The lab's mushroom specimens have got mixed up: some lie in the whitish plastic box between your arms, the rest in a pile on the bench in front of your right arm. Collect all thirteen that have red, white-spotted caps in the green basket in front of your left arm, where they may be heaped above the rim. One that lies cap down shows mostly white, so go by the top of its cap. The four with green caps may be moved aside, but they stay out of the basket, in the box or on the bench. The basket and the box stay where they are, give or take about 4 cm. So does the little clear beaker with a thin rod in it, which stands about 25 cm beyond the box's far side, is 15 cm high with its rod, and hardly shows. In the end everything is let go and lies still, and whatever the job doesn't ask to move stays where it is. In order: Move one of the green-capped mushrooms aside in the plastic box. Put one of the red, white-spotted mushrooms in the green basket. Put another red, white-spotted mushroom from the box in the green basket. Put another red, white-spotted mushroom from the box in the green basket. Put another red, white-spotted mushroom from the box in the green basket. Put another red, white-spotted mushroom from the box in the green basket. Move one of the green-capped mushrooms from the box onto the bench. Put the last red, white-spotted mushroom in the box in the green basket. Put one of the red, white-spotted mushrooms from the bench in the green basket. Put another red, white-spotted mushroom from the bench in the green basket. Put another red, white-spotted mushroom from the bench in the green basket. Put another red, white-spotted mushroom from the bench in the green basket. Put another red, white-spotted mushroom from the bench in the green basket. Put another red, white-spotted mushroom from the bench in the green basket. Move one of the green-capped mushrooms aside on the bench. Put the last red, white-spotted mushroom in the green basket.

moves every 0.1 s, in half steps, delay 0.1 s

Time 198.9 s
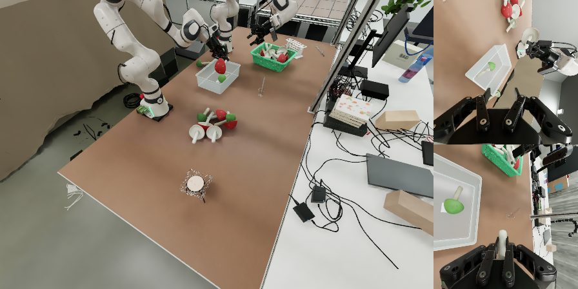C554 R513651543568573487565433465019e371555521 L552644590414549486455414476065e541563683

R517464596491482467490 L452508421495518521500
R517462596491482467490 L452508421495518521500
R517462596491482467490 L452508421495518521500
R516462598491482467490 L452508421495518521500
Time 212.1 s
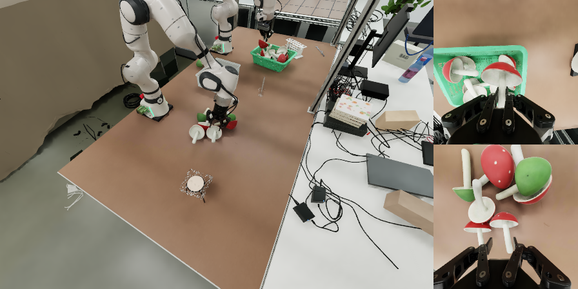C554 R490696423474596486593520469056e424557475 L602674658515597520425499566018e521550721

R498570489 L502600489503500492490
R498564489 L503592492
R495560489 L503582492
R496546492502500494460 L501570491
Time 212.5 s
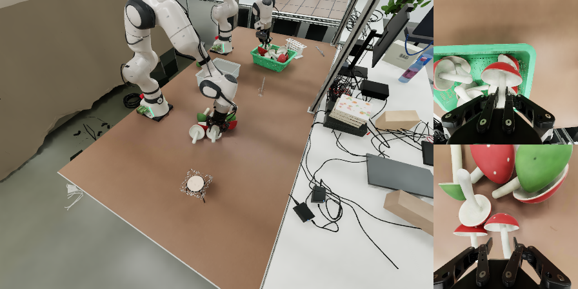C554 R489704422474596487593521469056e428560473 L603685658518596523425499566018e525550713

R497532493502500494460 L500564490
R499518497502500494460 L497548491494502501524
R499512497502500494460 L497536491494502501524
R501510498502498494466 L497524491494502501524
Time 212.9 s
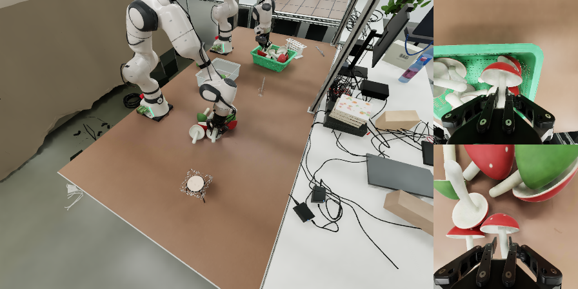C554 R489707422474596487593521469024e430561472 L603691658518596523425498566027e529551709

R501510498502498494476 L497516491496502499515
R500486500502500497481 L493496488496502499506
R498462503501500498481 L490478483
R498432506501500498481 L488452482
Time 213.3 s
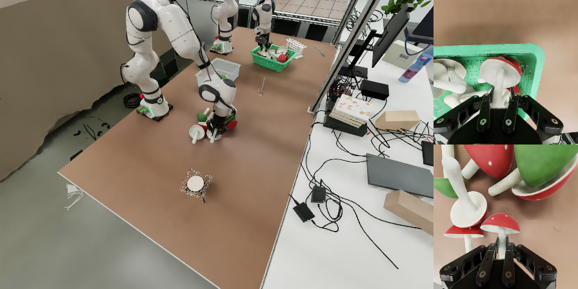C554 R489707420476596487593519469019e429560472 L603691658518596523425499566043e528551710

R499404509 L485428483
R494374515 L497404483496496502538
R494354520 L507390483496494507538
R494358527 L518404481495488511535
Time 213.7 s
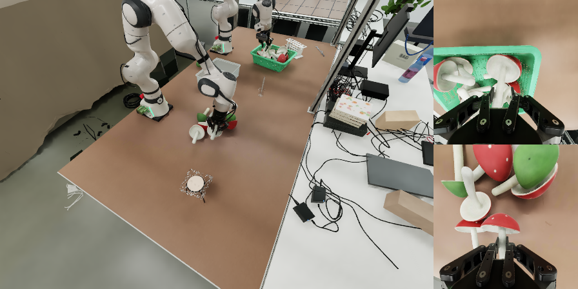C554 R490694420477596486594518469019e422556475 L605680655520596522423501564055e525550713

R495368533 L526424479494486515525
R495388535 L529448479493484517516
R495420533 L524472482494488515507
R497430532 L536476479495486518500
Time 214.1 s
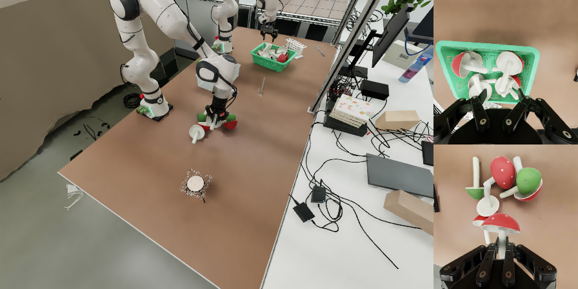C554 R490677423478597486594517470019e412552478 L609669653515597520418501557080e524550715

R499430533 L547472474494482520500
R498444528 L544476474495486518500
R500458522 L537484477497490515500
R498474518 L523494480498494513500
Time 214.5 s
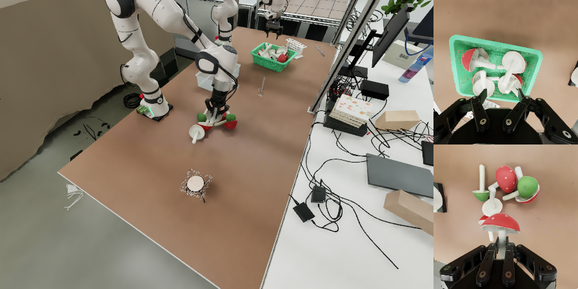C554 R490670426478597486594517470019e408550480 L615664651508598518412499548080e527550713

R497484515 L515498481498498513500
R497488515 L514496483498498513500
R498488513 L509498487498500511500
R499488512 L505500489499502509500
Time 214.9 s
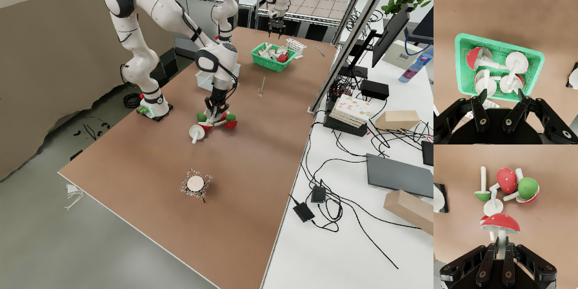C554 R490669427477596487594518470019e408550481 L618663650506598518411497545080e529551710

R502490508 L498504492499504509500
R502494504 L496506492499504509500
L496506492497504508500
L496506492497504508500
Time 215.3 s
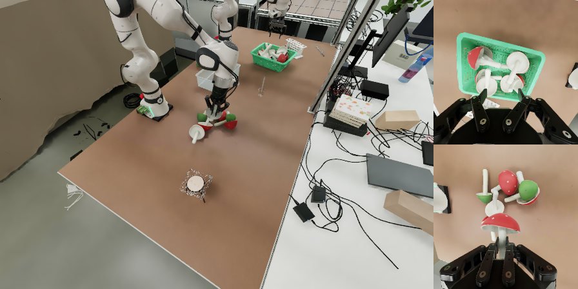C554 R490668428476596487593519470019e407550481 L618663649505598518411496545080e530551709

L497504493498504506500
L501504496
hold
hold
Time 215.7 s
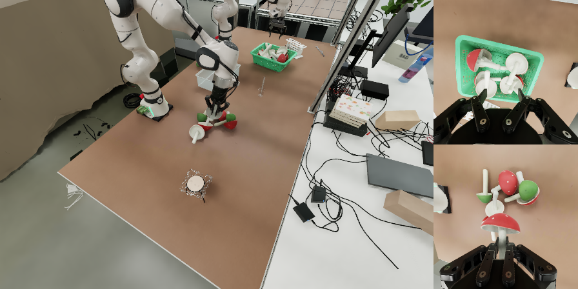C554 R490668428476596487593519470019e407550481 L618663649503598517412494547080e531551709

hold
hold
hold
hold
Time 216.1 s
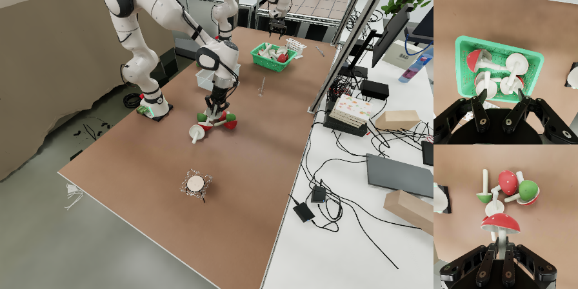C554 R490668428476596487593519470019e407550481 L618663648502598517412494547080e531551708

hold
hold
R502498516501504503490 L486494493500502500485
R505494532502510504490 L474488482499506502485
R509488557503516509490 L450478466497512501489
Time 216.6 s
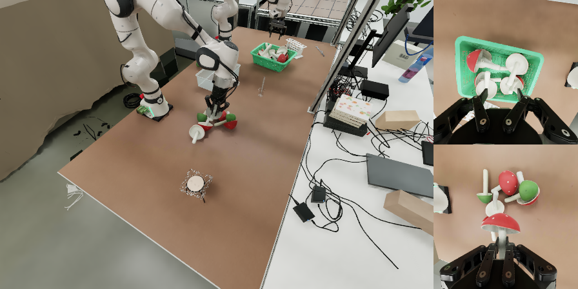C554 R490668429475596488593520469019e408550481 L617663648502598517412494548067e530551708

R516482576504522512490 L434468455497516501500
R517484560503518509490 L444472465497514501500
R521486562502520511490 L439470466497514501500
R518486566503522514490 L433470467496514499500
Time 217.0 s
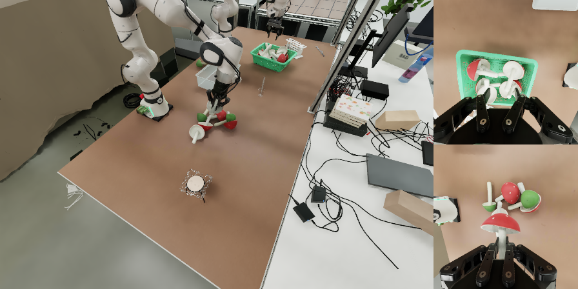C554 R491665439470595493589525462019e409550482 L610660641503599517416493554066e528551709

R517490550502518511490 L445476477497512501500
R518490558502520511490 L437474472497514501500
R518488566503524514490 L431472470496516502500
R516490552502520511490 L443480478496512499500
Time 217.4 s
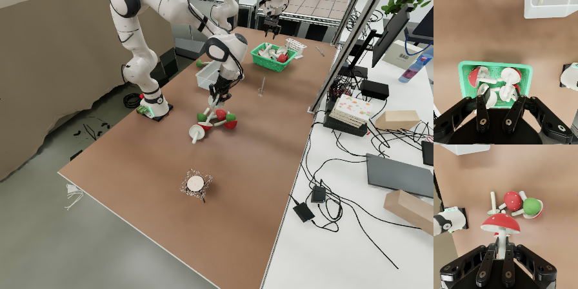C554 R492663449464593499583531454019e411551483 L602656635503599515420493559066e525550711

R521488558501520513490 L436476473496514499500
R521488565503524514490 L431474470496514499500
R518490551502520511490 L441480480497512501500
R521490558502520511490 L438478474497514501500
